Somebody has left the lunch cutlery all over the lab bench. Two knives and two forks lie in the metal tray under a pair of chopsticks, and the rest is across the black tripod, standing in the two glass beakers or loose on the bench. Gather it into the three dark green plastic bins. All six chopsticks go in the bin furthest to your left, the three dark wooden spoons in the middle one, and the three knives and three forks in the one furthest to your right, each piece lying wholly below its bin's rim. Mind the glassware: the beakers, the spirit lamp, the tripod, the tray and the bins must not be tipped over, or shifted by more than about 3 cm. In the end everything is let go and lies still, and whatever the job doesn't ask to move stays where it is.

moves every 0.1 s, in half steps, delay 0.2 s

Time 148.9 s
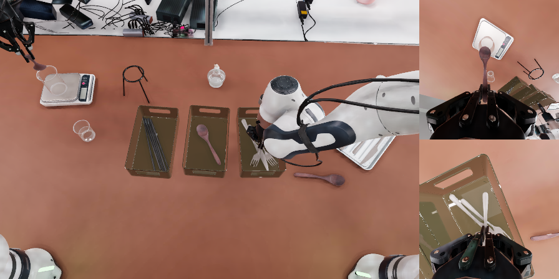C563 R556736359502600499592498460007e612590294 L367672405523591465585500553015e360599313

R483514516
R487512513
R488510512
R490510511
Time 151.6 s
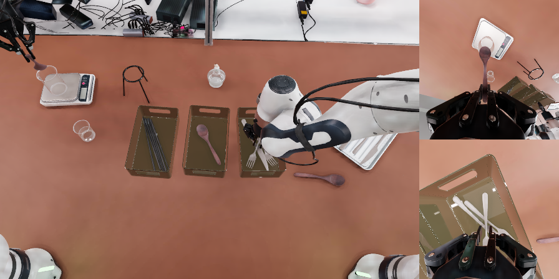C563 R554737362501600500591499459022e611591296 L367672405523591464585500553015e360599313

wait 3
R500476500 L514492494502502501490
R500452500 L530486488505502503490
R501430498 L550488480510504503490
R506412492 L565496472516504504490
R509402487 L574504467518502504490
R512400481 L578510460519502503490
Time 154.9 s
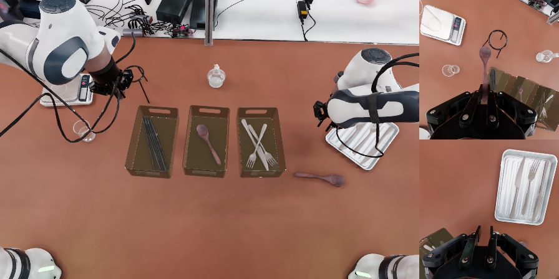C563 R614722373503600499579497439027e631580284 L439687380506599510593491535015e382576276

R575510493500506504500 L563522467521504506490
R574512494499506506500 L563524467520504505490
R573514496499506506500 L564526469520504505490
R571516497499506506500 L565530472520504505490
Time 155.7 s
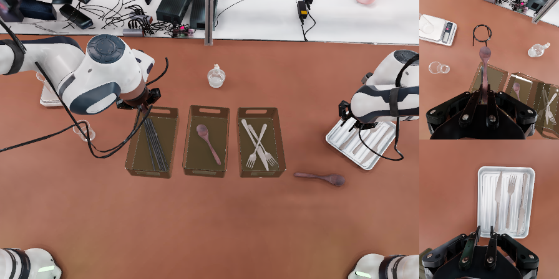C563 R637725374503600499573497432033e636581286 L458693372498596527595493529015e386576276

R556514508501504507500 L577536471515504501490
R547512508499504506500 L580534473515504501490
R532510507 L583532476515504501490
R520508505 L583532476514504503490
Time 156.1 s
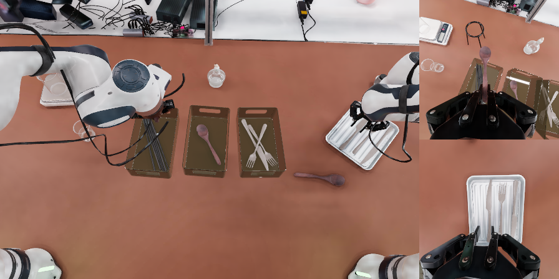C563 R648727375503600500571498429033e638582288 L467698368496594535596495527015e389578279

R510504503 L580534477512504504490
L578534478513504504490
L576534477513504504490
L576534477513504504490
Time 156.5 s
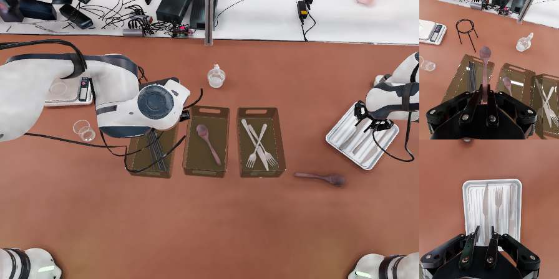C563 R650728376503600499570498429033e639582290 L478702364495591542597495523015e394581284

L576534477513504506490
L578534478513504506490
L578534478513502506490
R495500497 L579534476513502506490
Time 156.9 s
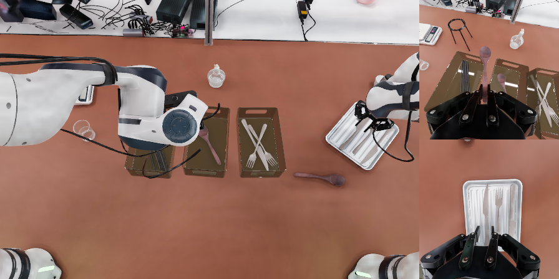C563 R651728376501600500571499429033e639582290 L488706360493587548598497521015e400585288

R494500499 L576540477513504504490
R494500499 L572546480513504504490
R496500498 L562558484510502503490
L551570487507502504490
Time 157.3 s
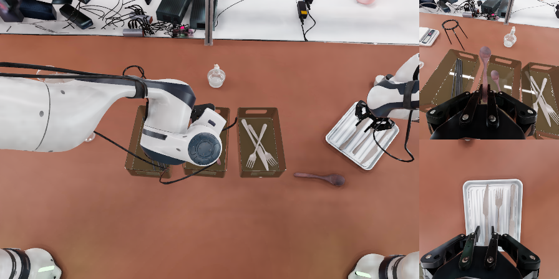C563 R651728376501600500571499429033e640582290 L498710356490583555598499519015e408590291

L537578494
L524582496
L516562499
L513554497
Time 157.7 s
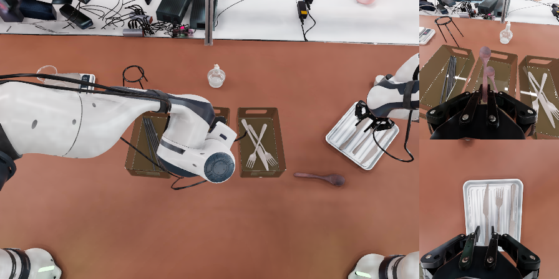C563 R650728376500600500571500429033e640582290 L503720355489581557598501518015e414596294

L515546496
L514542494
L515538492
L515534492
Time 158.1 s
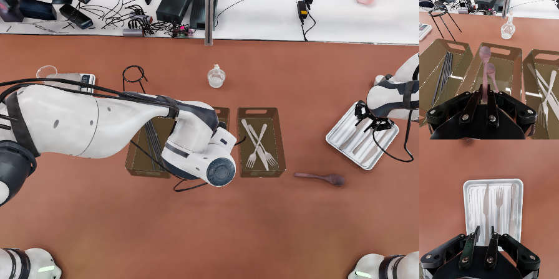C563 R650728376500600500571499429033e640582290 L503727356488581557598502519015e417600296

L515530492
L515528492
L516526490
L514526489
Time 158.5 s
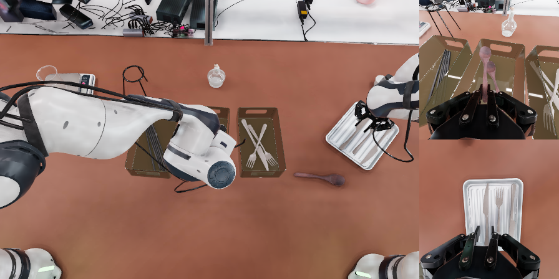C563 R650728376500600499571499429033e640582290 L503730356487581558598502519015e419602297

L515526487498502495490
L515522487498504495490
L517516488498504495490
L516512490498504495490
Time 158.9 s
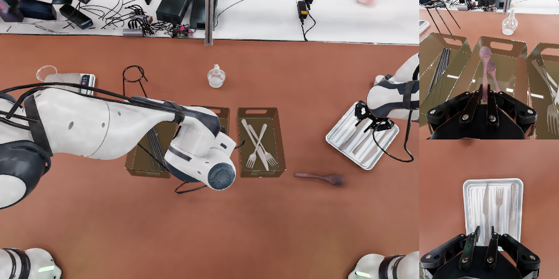C563 R650728376500600499571499429033e640582290 L502733356487580558598502520015e420604298

L516510490498504495490
L516508490498504495490
L515510487498504495490
L512508488498502495490
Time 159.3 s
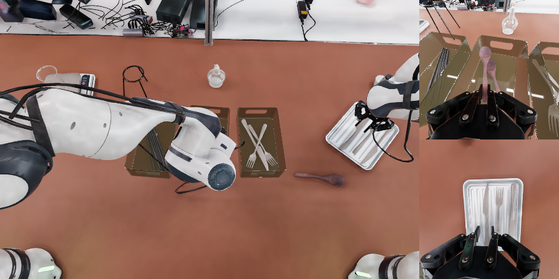C563 R650728376500600499571499429033e640582290 L503733356487580558598502519015e420604298

L512508490
L511506492
L511506492
L511506492
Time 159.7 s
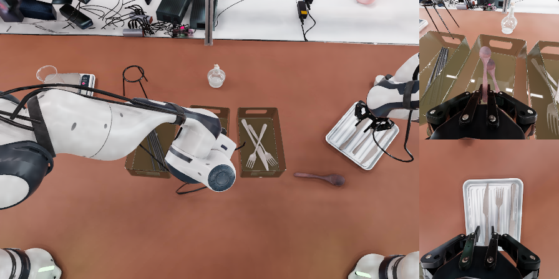C563 R650728376500600499571499429033e640582290 L503734356487580558598501519015e420604298

L511508492
L507506495
L504504496
L502502496
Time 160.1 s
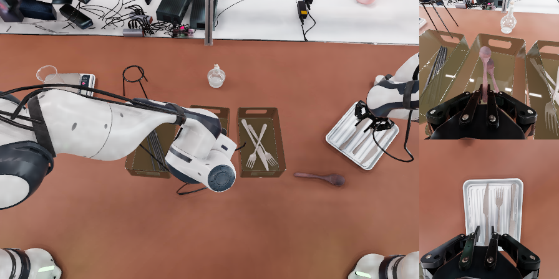C563 R650728376500600499571499429033e640582290 L504734355489581558598500519015e420605298

hold
hold
hold
hold
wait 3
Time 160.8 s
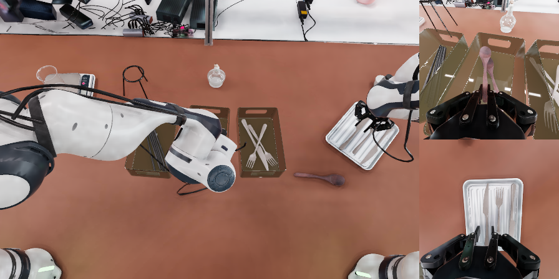C563 R650728376500600499571499429033e640582290 L505734355489581558598500518015e421605298

hold
hold
L498500499500500500514
L498500499500500500512
L498500499500500500512
